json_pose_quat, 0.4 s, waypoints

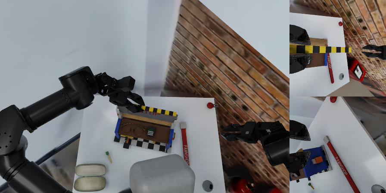R 352 -352 230, 21 55 -81, -84 52 14, 23. L 427 47 347, -13 -69 -72, -98 19 0, 18. Camera 75 47 1248, 41 -1 -91, 1 -100 2
{"right": {"position": [0.352, -0.352, 0.230], "rotation": [0.233, -0.447, 0.839, 0.204], "gripper": 0.023}, "left": {"position": [0.427, 0.047, 0.347], "rotation": [0.290, 0.590, -0.714, 0.242], "gripper": 0.018}}

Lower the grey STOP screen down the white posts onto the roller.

{"right": {"gripper": 0.024}, "left": {"position": [0.427, 0.048, 0.289], "rotation": [0.290, 0.592, -0.712, 0.240], "gripper": 0.000}}
